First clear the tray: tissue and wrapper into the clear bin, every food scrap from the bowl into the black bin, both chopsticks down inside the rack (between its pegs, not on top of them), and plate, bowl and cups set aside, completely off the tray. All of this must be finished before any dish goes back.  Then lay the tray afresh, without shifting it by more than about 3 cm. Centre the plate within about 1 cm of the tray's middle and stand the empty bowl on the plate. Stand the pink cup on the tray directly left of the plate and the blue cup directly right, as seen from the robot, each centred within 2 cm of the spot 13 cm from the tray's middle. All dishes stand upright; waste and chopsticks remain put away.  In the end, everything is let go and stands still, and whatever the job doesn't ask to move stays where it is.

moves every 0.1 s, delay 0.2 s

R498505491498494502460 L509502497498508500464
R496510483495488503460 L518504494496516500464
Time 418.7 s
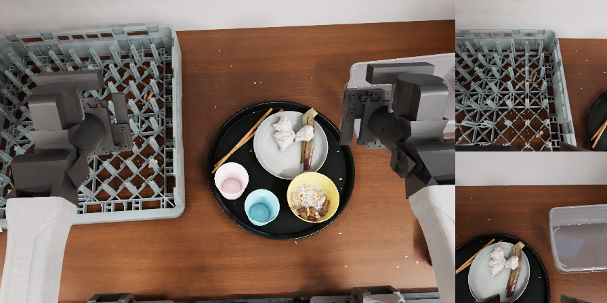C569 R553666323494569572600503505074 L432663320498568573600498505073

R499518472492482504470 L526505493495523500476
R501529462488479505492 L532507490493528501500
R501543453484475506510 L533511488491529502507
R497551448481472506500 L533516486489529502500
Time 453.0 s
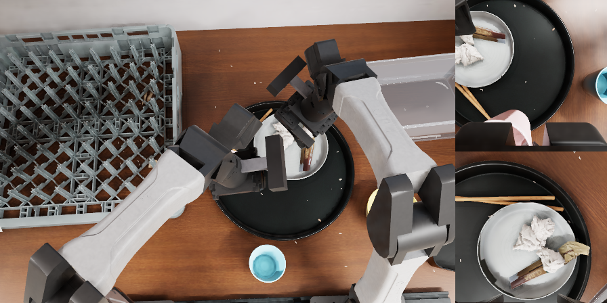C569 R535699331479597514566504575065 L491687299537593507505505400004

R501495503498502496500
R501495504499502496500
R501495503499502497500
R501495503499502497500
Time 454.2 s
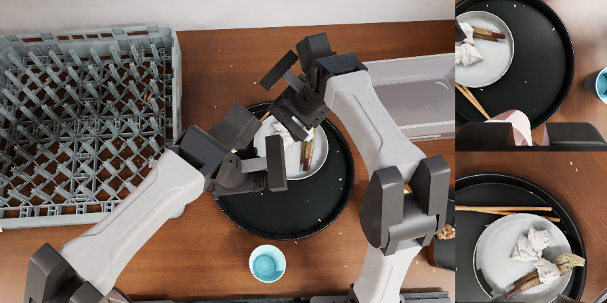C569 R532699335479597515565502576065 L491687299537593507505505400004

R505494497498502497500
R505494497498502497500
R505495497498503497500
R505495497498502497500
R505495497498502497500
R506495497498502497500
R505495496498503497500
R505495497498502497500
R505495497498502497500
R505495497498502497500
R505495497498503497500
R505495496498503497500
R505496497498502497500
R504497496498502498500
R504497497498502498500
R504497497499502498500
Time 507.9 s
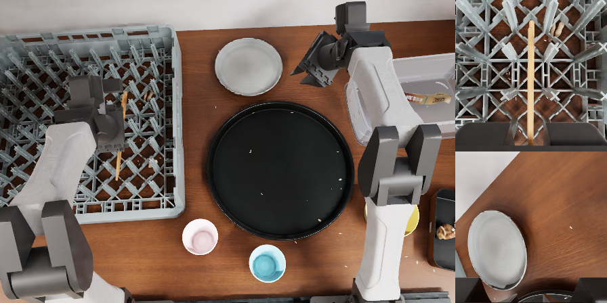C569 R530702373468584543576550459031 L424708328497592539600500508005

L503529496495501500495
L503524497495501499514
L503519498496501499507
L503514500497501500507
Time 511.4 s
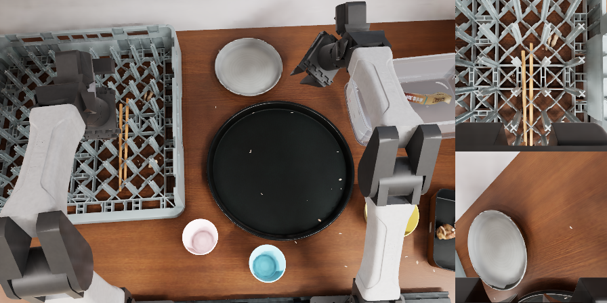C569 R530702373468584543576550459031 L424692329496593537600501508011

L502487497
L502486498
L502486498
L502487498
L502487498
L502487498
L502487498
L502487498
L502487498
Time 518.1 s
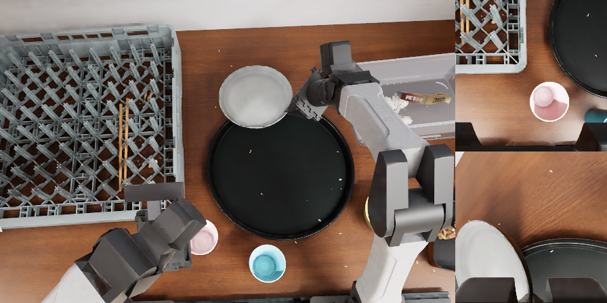C569 R524706351471586542574548453004 L464684266503592538600494505037

R511485491511507503497
R508487493511506503497
R506490491510505503497
R508496480508505502497
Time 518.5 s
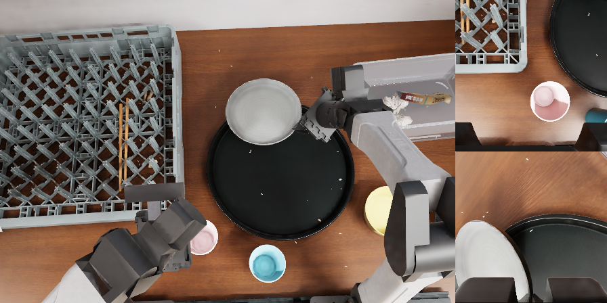C569 R528705339473585546571549450004 L463684265503593538600495505037

R506496487507504502497
R506497488507504502497
R507497487507504502497
R508500478507505502497
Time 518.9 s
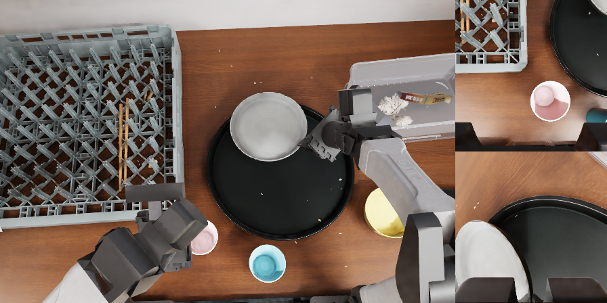C569 R530706329474584547570550449004 L464685265502593537600495505037

R506498486506504502497
R506499489508504502497
R507500491510504502497
R506500494509504502497
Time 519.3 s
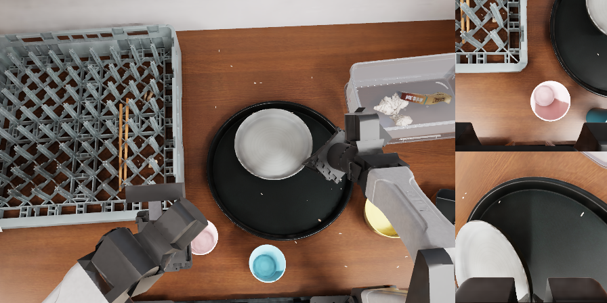C569 R533708318475584548569550448004 L463685265502593537600495506037

R504505498506503502497
R502508506505502502497
R501511506505502501497
R501511504503502501497
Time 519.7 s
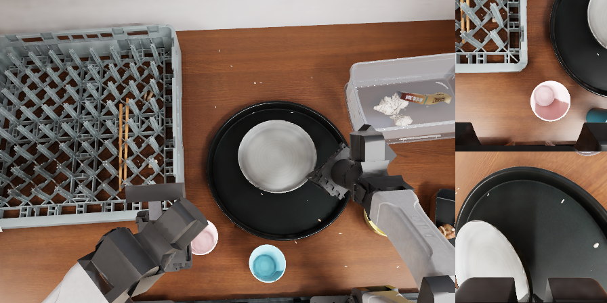C569 R535711311476583550568551448004 L463685265502593537600495505037

R500507507504501501497
R500504509504501501497
R500504510503501501497
R500505508
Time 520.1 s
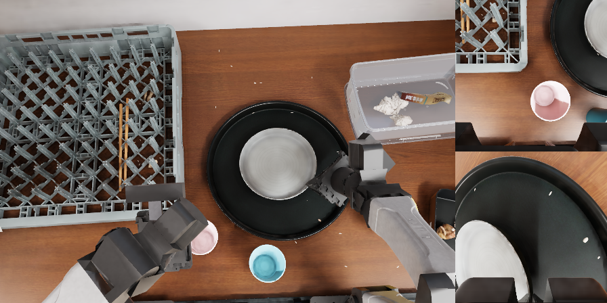C569 R535715308477584549568550447004 L463685265502593537600495506037

R500506507502500501497
R500509505501500500497
R500509504500500500497
R500508506
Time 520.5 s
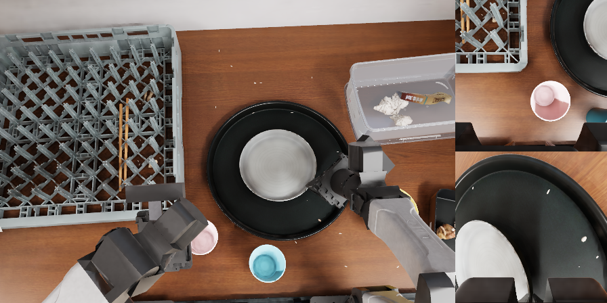C569 R535716307477584549568550446004 L463685265502593537600495506037

R500506507
R500505508
R500505508
R500505508
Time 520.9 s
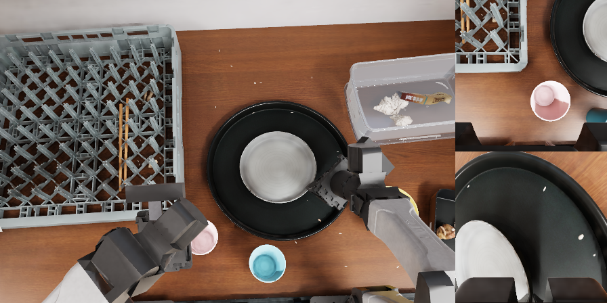C569 R535717306477585548568549446004 L463685265502593537600495506037

R500505508
R500505508
R500505508
R500504507
R500501505
R500499504
R500499503
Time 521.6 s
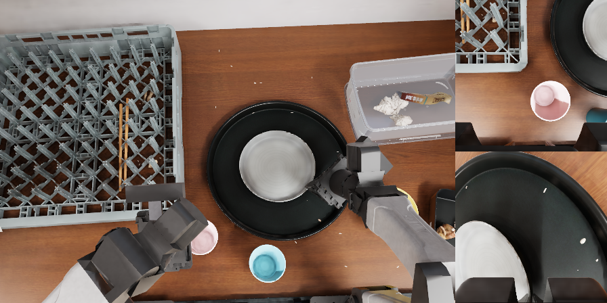C569 R535718307477584548568550446004 L463685265502593537600495506037

hold
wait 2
R502500500 L508506512502502497500
R504499499 L517511523504504494500
R506499497 L525516532505507491500
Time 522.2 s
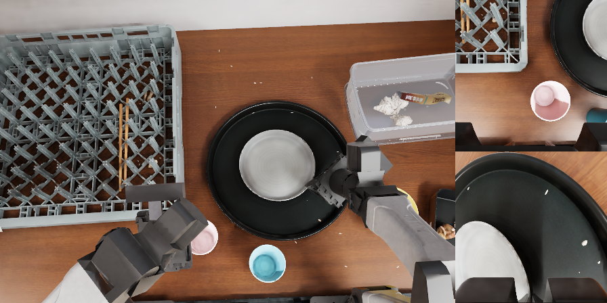C569 R535718308477584549568550446004 L464685265502593537600495505037

R504500496 L520526533504505492500
R501499496 L513532532502503494500
R498499495 L510524523502503495500
R497499496 L510520518502503495500
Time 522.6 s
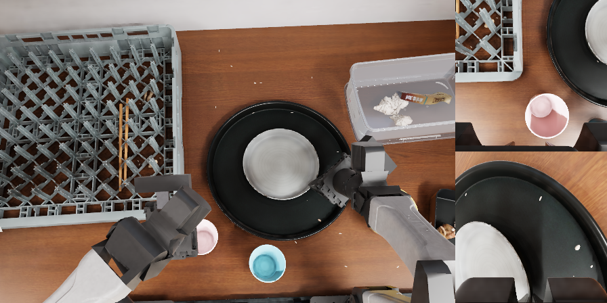C569 R538718308478584550567550445004 L465691272503593538600494505037

R497499496 L511517516503504495500
R497499496 L509519514502503495500
R497499496 L508521511502502496500
R497498496 L510519509503502495500
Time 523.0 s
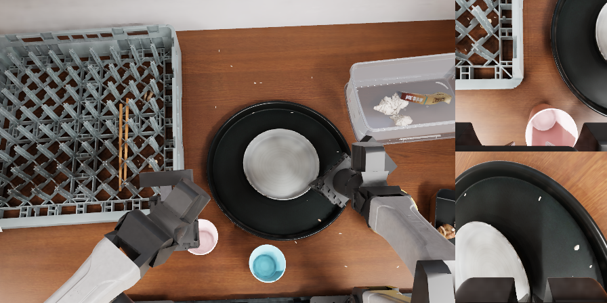C569 R538718308478584550567550445004 L465698275502593537600495506037

R497498496 L511518509503503495500
R497498497 L511518508503502495500
R497498497 L511518506502502495500
R497498497 L508518503501502496500
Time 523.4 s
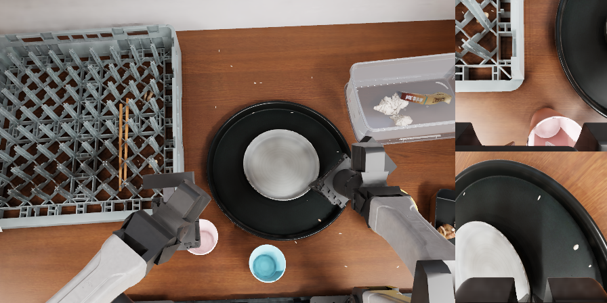C569 R538719308478584549567549445004 L465705276502593537600495506037

R497497497 L506517500500502497500
R497497498 L506512501501502497463
R497497498 L507507503501502496463
R497497498 L509503504502502496477
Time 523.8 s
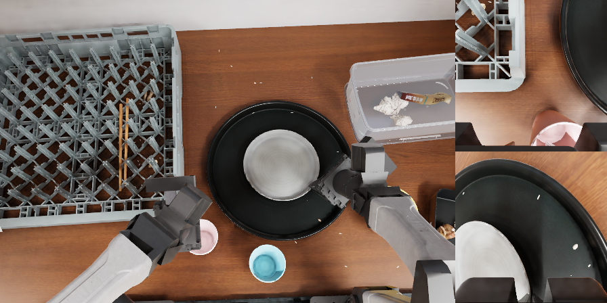C569 R538719308478584549568549445004 L465710275501594535600497506030

R497497498 L509502505502501496495
R497497498 L509502505502501496495
R497497498 L508502504502501496495
R497497498 L508502505502501496495
R498498499 L508502505502501496495
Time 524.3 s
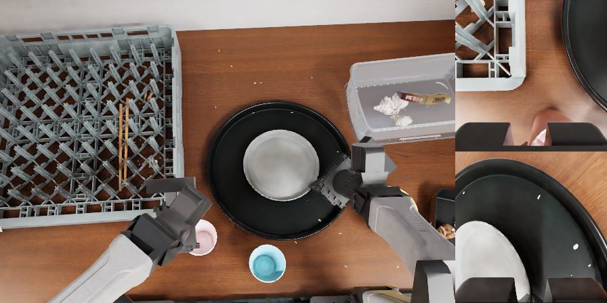C569 R538719308478584549568550446004 L465711275501594535600497506005

R498499498 L508502505502501496495
R499500498 L508502505502501496495
L508502505502501496495
L508502504502501496495
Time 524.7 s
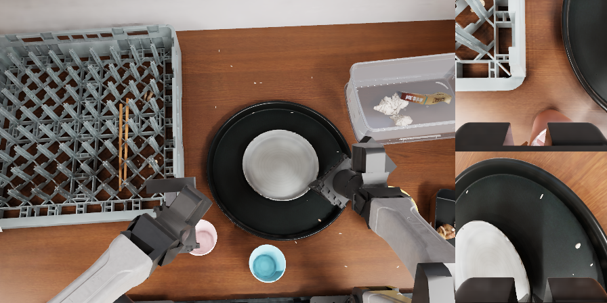C569 R537718308477584550568550446004 L465711275501594535600497506005

L502490496499501498495
L494478487496501501495
L490473484495501502495
L493461488497501501495
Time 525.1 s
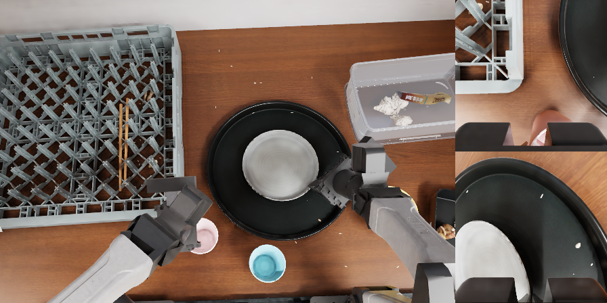C569 R537718308477584550568550447004 L465711275502593536600496506005

L496458492
L498462494
L498466495499501499495
L498471495500501499495
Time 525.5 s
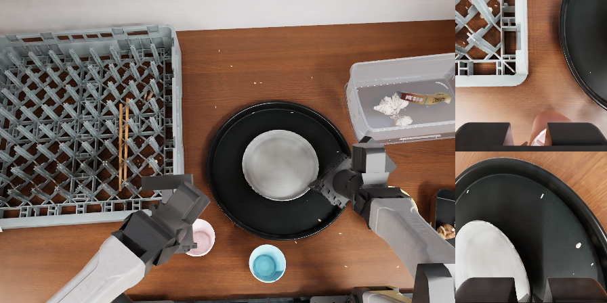C569 R537718308477584550568551447004 L464702274500594534600497506005

L499473495
L500475497
L500477497501501498495
L500479497
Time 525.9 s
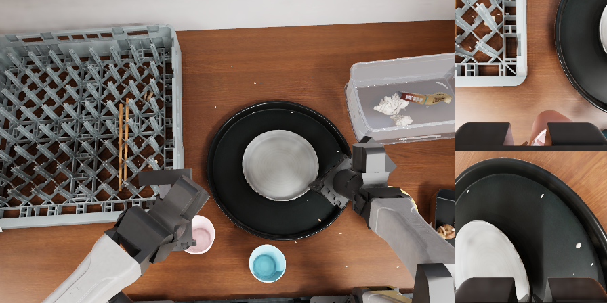C569 R537718308477584550568551447004 L464696274501594535600497506005

L500481498501501498495
L500481499502500498495
L501480501502500498495
L501483500
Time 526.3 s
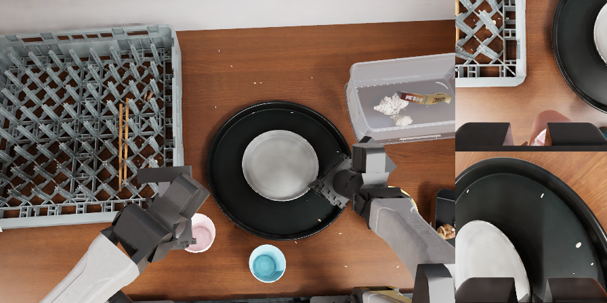C569 R537718307477584550568551447004 L465693275501594535600497506005

L500485499
L499488498
L498489497
L499489497
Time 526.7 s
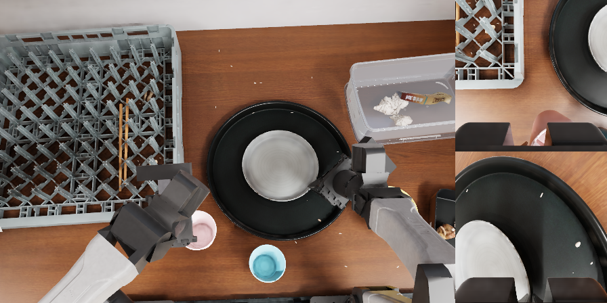C569 R537718307477584549568550447004 L465691276502593536600495506005

L499489498
L499489498
L499489498
L499489498
L499489498
L499491499
L499494498
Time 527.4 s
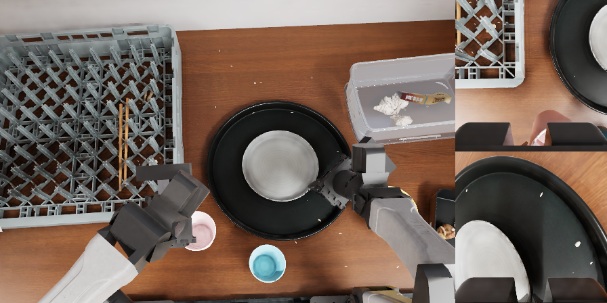C569 R537718307477584549568550446004 L465690275502593536600496506005

L499497498
L499498498
L500497499
L500497499
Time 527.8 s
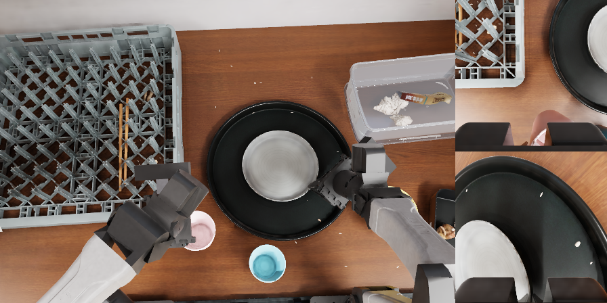C569 R537718307477584549568550446004 L465689275502593536600496506005

L500497500
L500497500
L501497500
L501497500
L501497500
L501497500
L501497500
L500498500
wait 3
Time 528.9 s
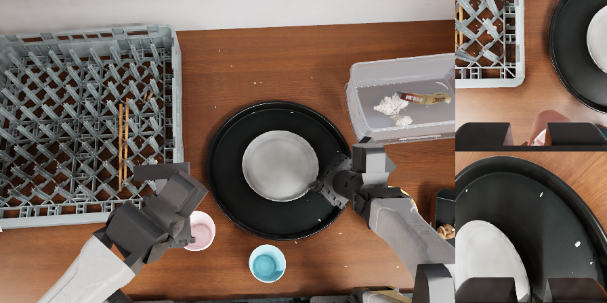C569 R537718307477584549568550446004 L465688275502593537600495506005

hold
R501500502499500499523 L507502513502502498495
R501501504499500499523 L514503526503504496495
R502501505499501498520 L522504539505506495495
R502501506 L521504537505506495495
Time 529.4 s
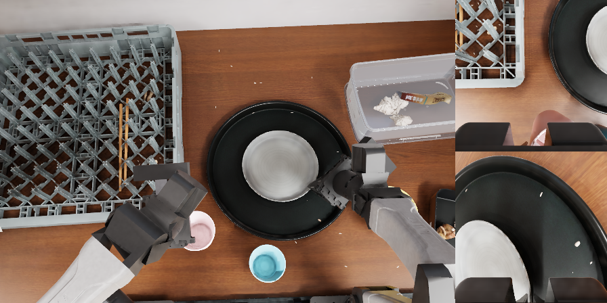C569 R537718307477584549568550446027 L465688276503593537600495505005

R502501507 L520506542505505496495
R503501507 L517508545503503497495
R503501507 L516510549502502499495
R506493499497500498500 L517512552502502499495
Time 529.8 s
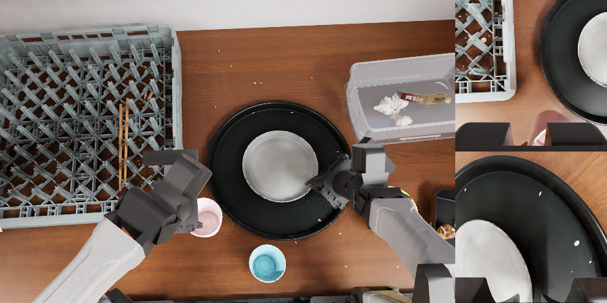C569 R537718307477584549568550446026 L469690285505593537600493503005

R509486491495500499500 L517512551502503499495
R510481486495499499500 L516512550501502499495
R517478480495501497500 L515513551501502500495
R522476477494504495500 L515514552501502500495
